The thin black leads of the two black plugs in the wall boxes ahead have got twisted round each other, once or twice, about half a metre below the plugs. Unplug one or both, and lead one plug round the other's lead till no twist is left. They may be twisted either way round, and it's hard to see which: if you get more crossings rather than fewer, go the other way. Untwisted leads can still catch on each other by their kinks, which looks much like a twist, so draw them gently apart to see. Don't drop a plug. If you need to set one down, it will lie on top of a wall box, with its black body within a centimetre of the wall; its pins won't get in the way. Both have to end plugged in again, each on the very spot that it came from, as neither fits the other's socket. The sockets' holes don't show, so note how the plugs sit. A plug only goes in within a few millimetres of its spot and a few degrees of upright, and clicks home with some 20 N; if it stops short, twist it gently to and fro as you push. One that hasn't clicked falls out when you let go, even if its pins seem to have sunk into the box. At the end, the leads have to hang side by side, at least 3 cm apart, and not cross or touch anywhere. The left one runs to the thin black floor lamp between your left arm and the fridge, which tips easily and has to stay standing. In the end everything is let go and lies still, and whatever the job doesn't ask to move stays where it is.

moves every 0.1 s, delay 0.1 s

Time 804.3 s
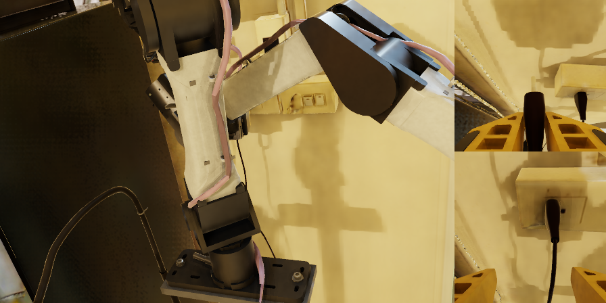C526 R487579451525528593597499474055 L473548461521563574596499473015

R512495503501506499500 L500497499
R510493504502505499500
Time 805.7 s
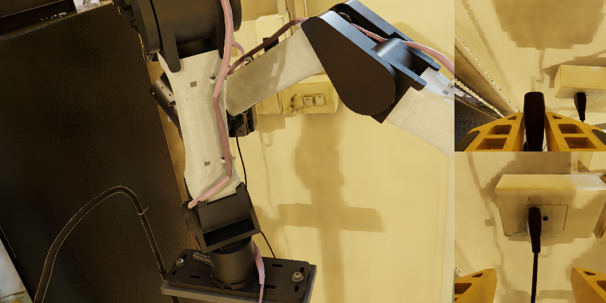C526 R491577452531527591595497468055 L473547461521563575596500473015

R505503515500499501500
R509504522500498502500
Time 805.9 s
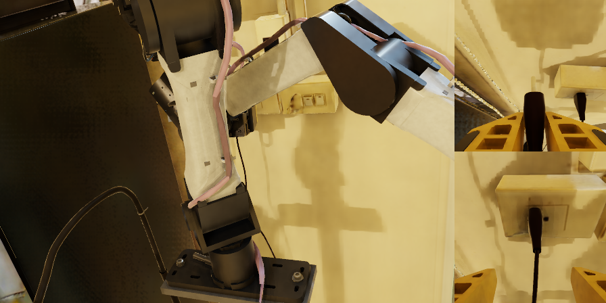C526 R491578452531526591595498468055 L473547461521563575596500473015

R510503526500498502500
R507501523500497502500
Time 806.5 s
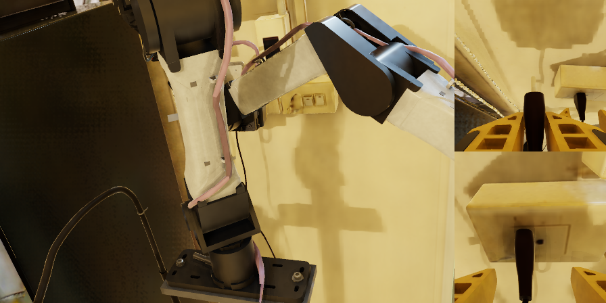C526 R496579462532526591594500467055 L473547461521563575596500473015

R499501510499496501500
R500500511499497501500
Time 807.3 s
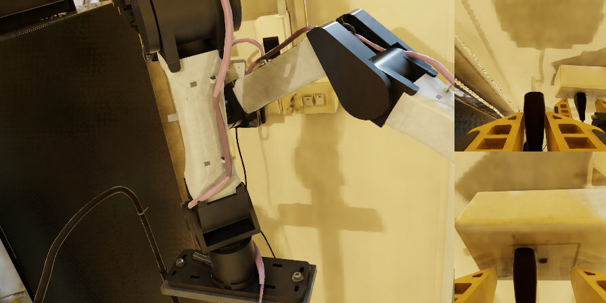C526 R498580466532526591594500467055 L473547461521563575596500473015

R496500502499497500500
R496499502
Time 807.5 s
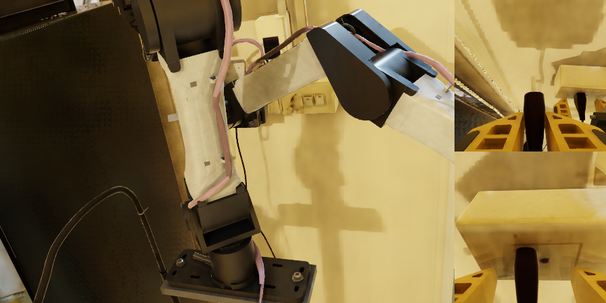C526 R497580466531527591595500468055 L473547461521563575596500473015

R497499501
hold
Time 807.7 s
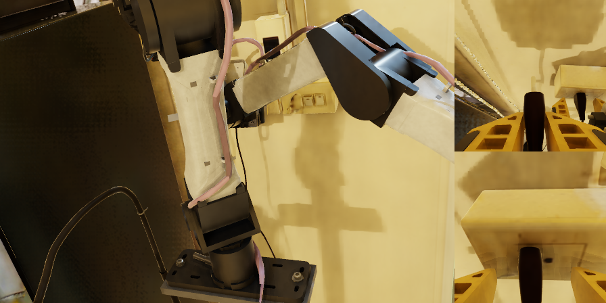C526 R497580466530527592595500469055 L473547461521563575596500473015

hold
hold
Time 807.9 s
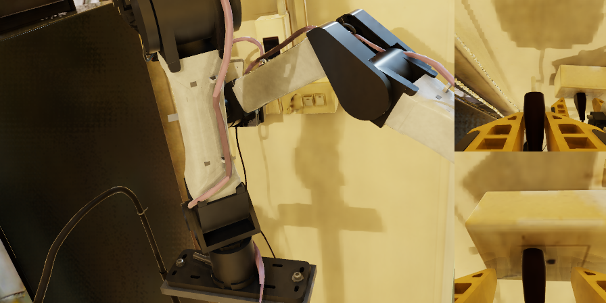C526 R496579466529527592595500470055 L473547461521563575596500473015

hold
R501501500500500500460
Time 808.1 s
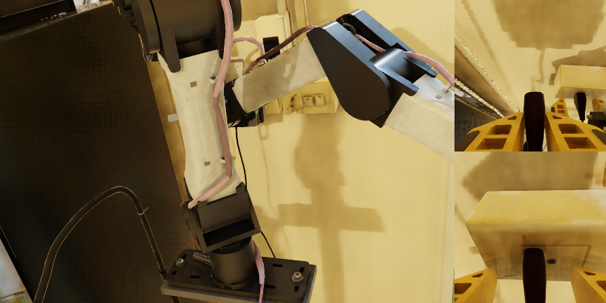C526 R496579466529527592595500470055 L473547461521563575596500473015

R501500500500500500460
R501500500500500500466
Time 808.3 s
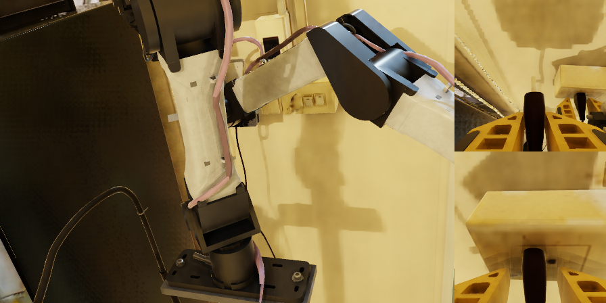C526 R496579466529527592595500470016 L473547461521563575596500473015

R501501500500500500484
R500501500500500501486
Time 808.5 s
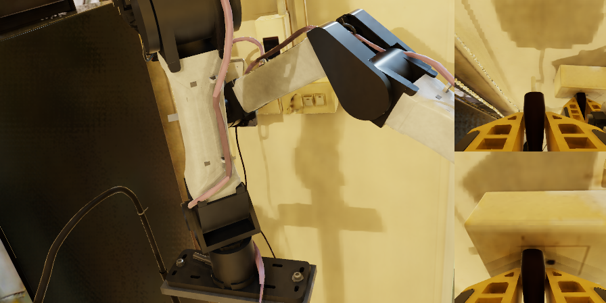C526 R496579466529527592595500469015 L473547461521563575596500473015

R500501500500500501486
R500501500500500500486
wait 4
R497500491
R494500483
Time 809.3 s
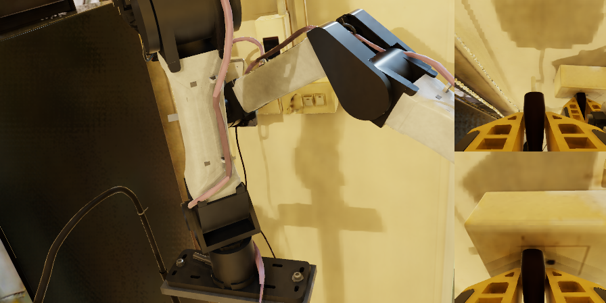C526 R496579466529527592595500469015 L473547461521563575596500473015

R491500472499499500490
R492500463498498499490
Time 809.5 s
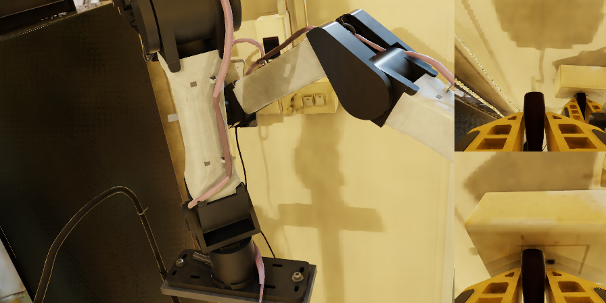C526 R496579466529526592595501470015 L473547461521563575596500473015

R494502449497494499490
R497504436496491498490
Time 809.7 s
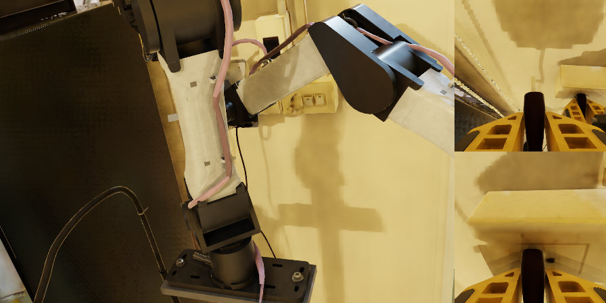C526 R496579465524526593597503474015 L473547461521563575596500473015

R504506430495488496490
R513499446497485499490
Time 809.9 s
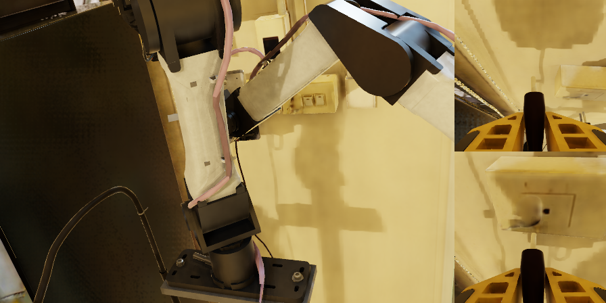C526 R494585451519531593598496482016 L473547461521563575596500473015

R515482457500482505490 L509501498500501500490
R509468460503479509490 L518501495500503500490
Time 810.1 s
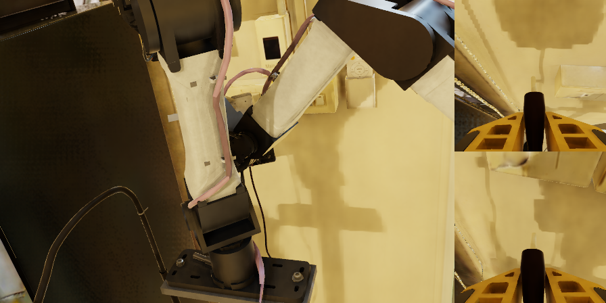C526 R499592440514538592599489490015 L473547461521563575596500473015

R506466459503477510490 L534500491500505500490
R508472458502476509490 L549501486499507500490
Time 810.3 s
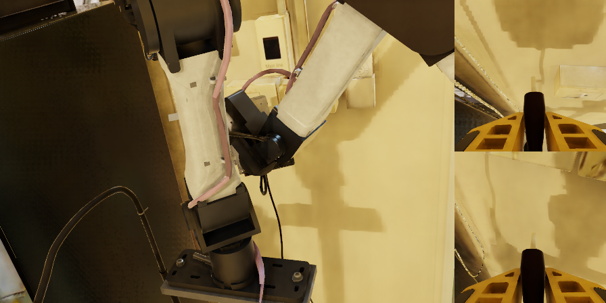C526 R504592433504540591600491500015 L475547461521563575596501472015

R516480457501476507490 L559504482499508499490
R521485456500475506490 L561507480498508499490
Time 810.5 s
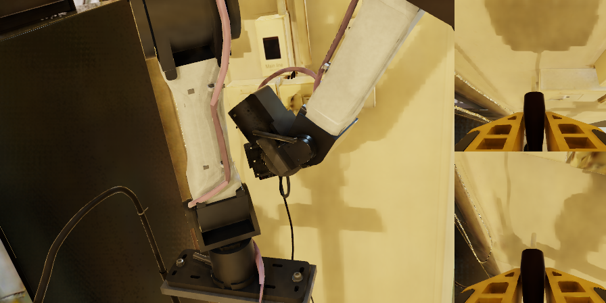C526 R508591426493543590599493511015 L484546459525562574594502466015

R520485461500477506490 L559510480497507499490
R518484468501479506490 L558509481497506499490
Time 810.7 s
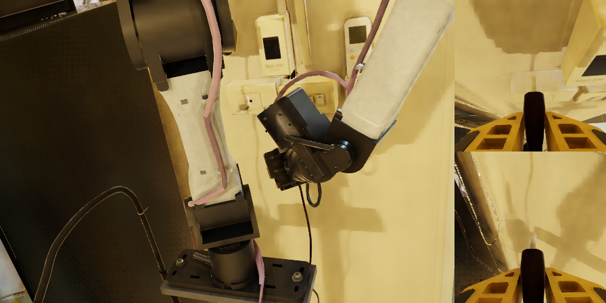C526 R513593417483547587597493523015 L495545456530562572592502460015

R509481478503484507490 L557510482498506499490
R503482484503487506490 L557510482498505499490
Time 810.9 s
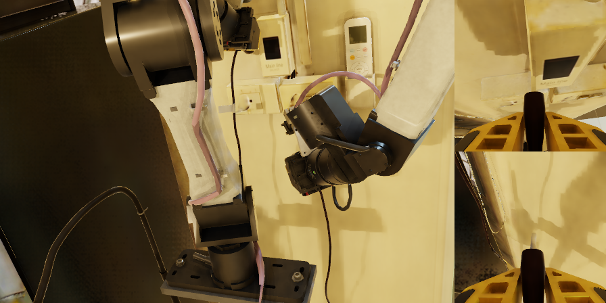C526 R519594411473549583594496533015 L508546452536563569588501452015

R491479499505494505490 L556510483499505499490
R483477512506501505490 L555508484500504499490
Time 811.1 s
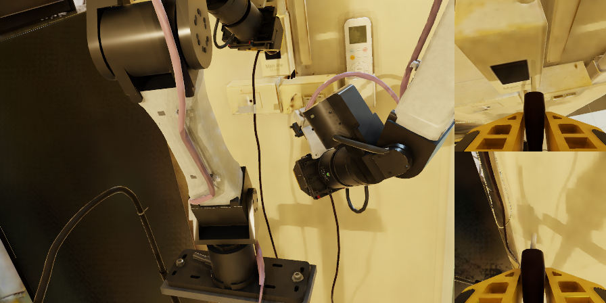C526 R519594409469549582593497537015 L516547449539564566586501448015

R472473527508508505490 L548507487501503499490
R463471539509515505490 L542507490501502499490
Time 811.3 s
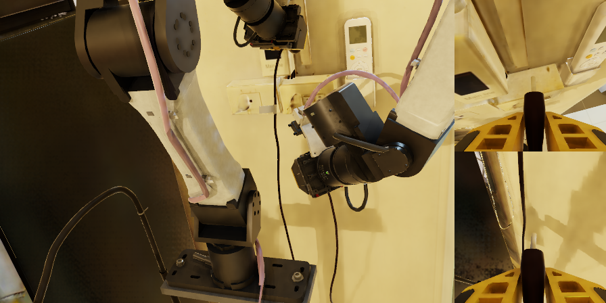C526 R518592411469547582593497537015 L526548445543564564582501443015

R460473544509520504490 L529508496
R463476545509524503490 L520510499499499500490
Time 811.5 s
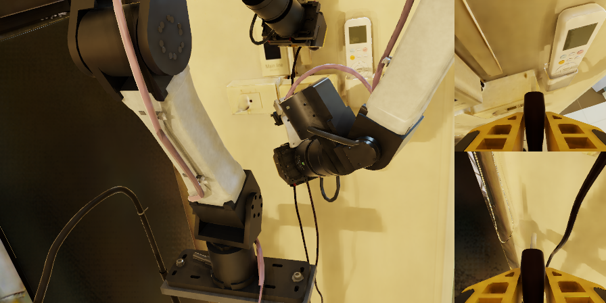C526 R508588420474542587596498530015 L535547442546563563580501440015

R473478543508526502490 L510509502
R481479540507528501490 L504507503
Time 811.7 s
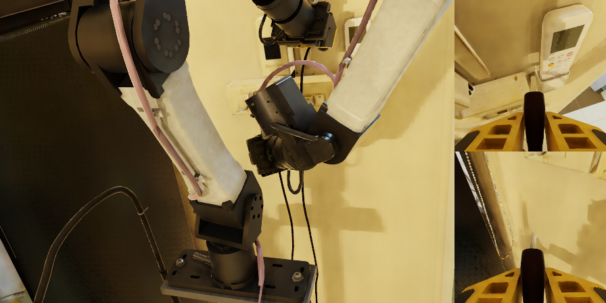C526 R500586428482538591598499519015 L536548442546564562580501440015

R489480536507529501490 L503505503
R491480533507529500490 L503504503
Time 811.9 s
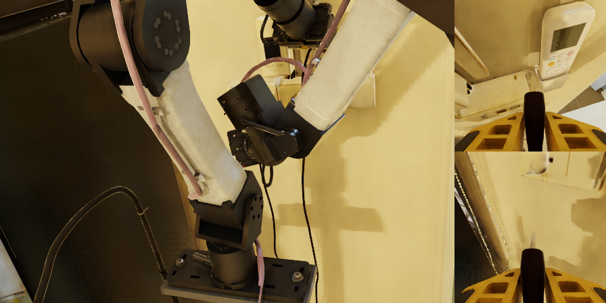C526 R496584435494535594600500507015 L536549442545564562581501441015

R494483530507528500490 L503504502
R495484528506528499490 L504504502
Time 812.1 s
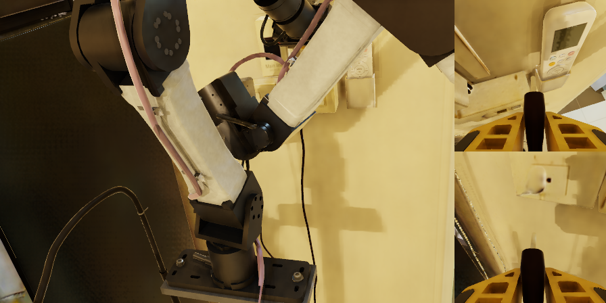C526 R493581442505531595600501494015 L536549442545564563581501441015

R499488526504524498490 L503504502
R503491525503520497490 L502505501
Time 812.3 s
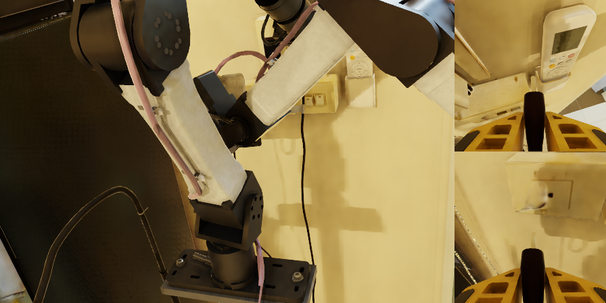C526 R491580446513529595599502486015 L537548443545563563581501441015

R510495522501515496490 L500505500
R513496521500512496490 L500504499
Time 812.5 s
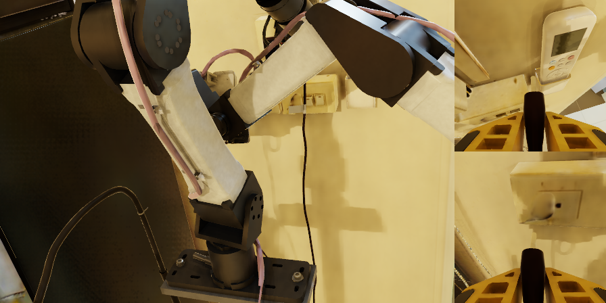C526 R488580451520528594598503478015 L537549443545563563581500442015

R517496521500510497490 L500502499
R516494520501508498490
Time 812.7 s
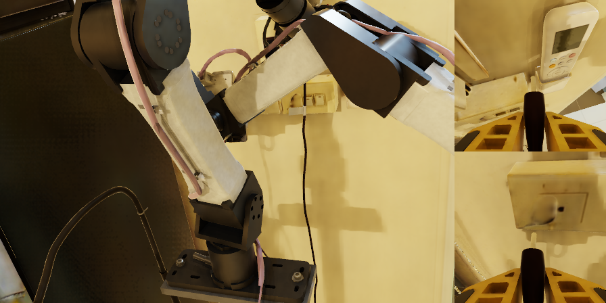C526 R490581455524529593597501475015 L537549443545563563581500442015

R514492517501506498490
R511492514502504498490
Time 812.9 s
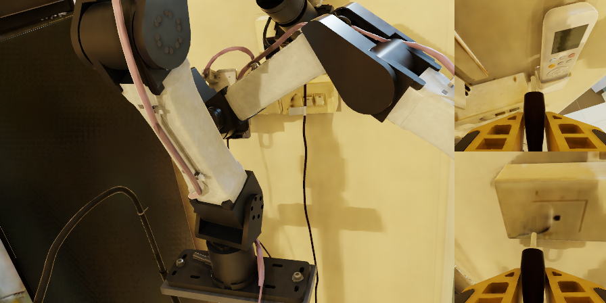C526 R492581458526529592596501473015 L537549443545563563581500442015

R507491509502503498490
R504491504502502498490
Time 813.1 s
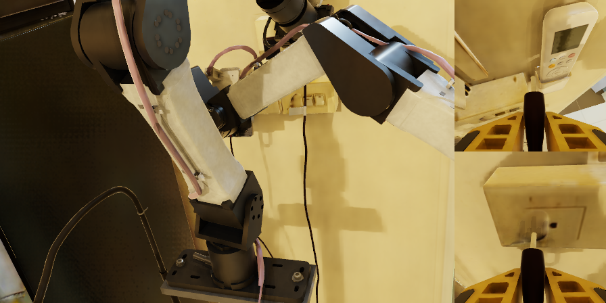C526 R493582460527529592596501471015 L537549443545563563581500442015

R500489502
R499488501
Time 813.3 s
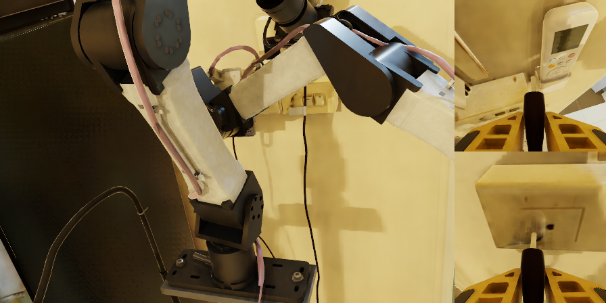C526 R494582460528529592596499471015 L537549443545563563581500442015

R499488501
R499488501502502501490
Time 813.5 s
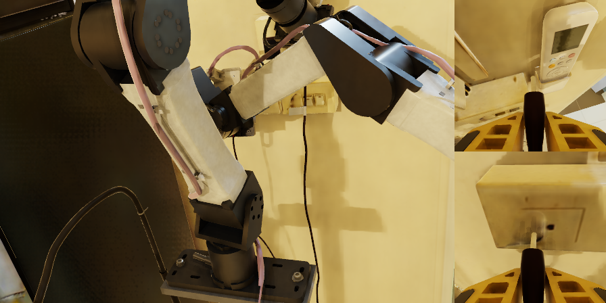C526 R494582460528528592596499471015 L537549443545563563581500442015

R500489500
R501493499
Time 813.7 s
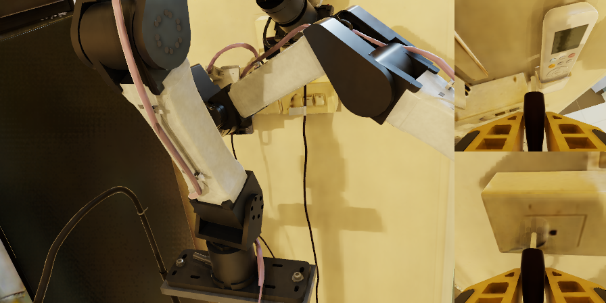C526 R493579461528527592596501471015 L537549443545563563581500442015

R502499498
R502501498
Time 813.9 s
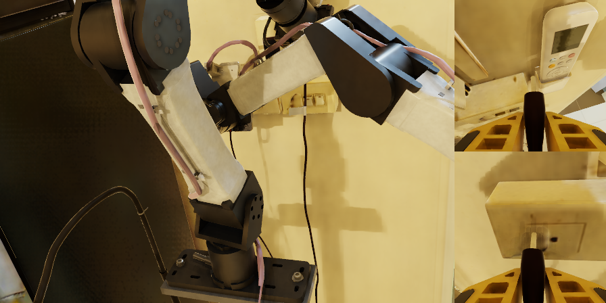C526 R494579461528527592596501470015 L537549443545563563581500442015

R502500499
hold
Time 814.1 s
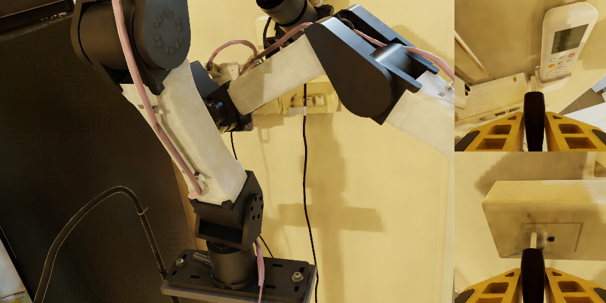C526 R494579461529527592595499470015 L537549443545563563581500442015

hold
hold
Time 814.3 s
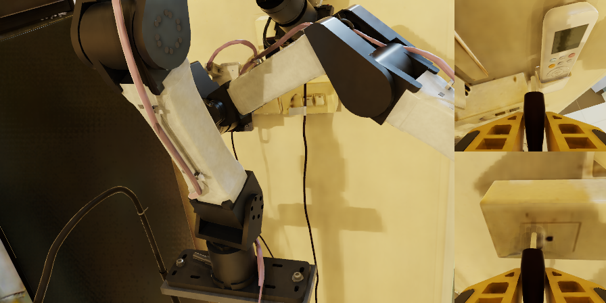C526 R494579461530527592595500469015 L537549443545563563581500442015

hold
hold
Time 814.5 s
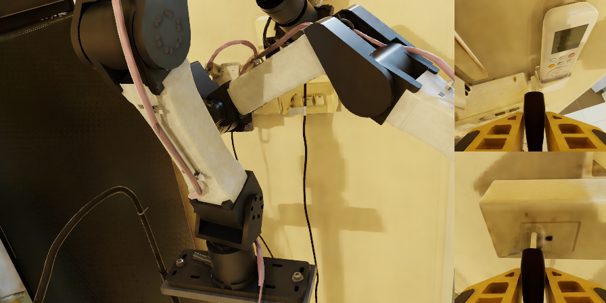C526 R494579461530527592595500469015 L537549443545563563581500442015

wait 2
R504500503
R508500505500502500490
R511500507
R515499510500503500490
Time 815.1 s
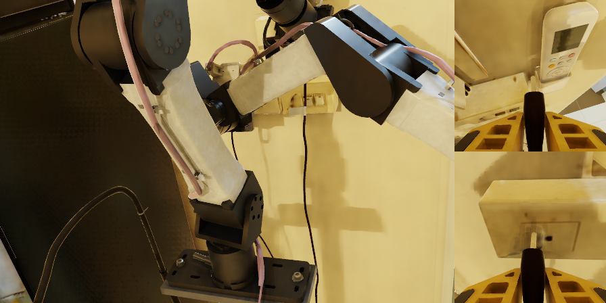C526 R495579461530527591595500469015 L537549443545563563581500442015

R513499513501502501490
R512498516502501502490
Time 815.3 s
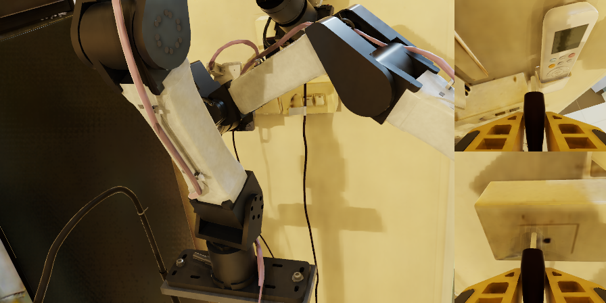C526 R495579461530527591595500469015 L537549443545563563581500442015

R521497523502504502490
R531497529503506502490
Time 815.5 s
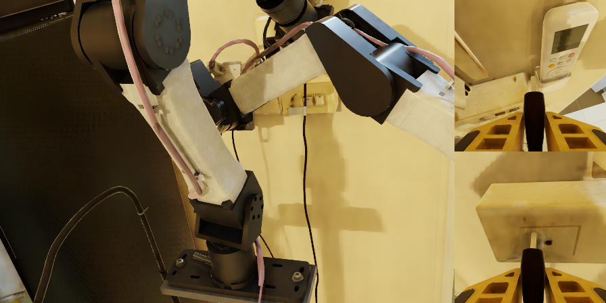C526 R495579462529527592595502469015 L537549443545563563581500442015

R546494536503510501490
R558492538504514501490
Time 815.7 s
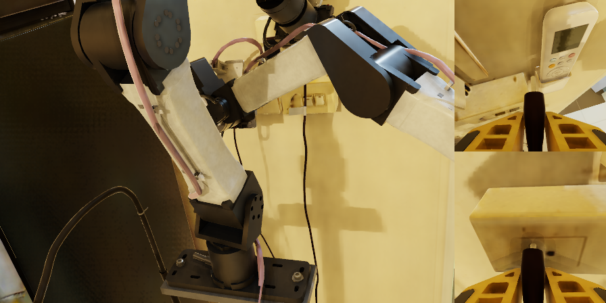C526 R496579465528528592595502470015 L537549443545563563581500442015

R572489545505517501490
R586487552506520501490
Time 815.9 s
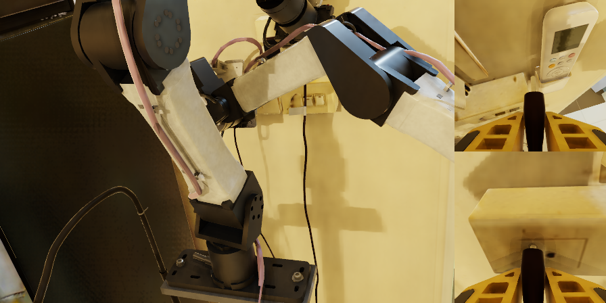C526 R496579465529528591595501469015 L537549443545563563581500442015

R585488551506519501490
R583487549506519501490
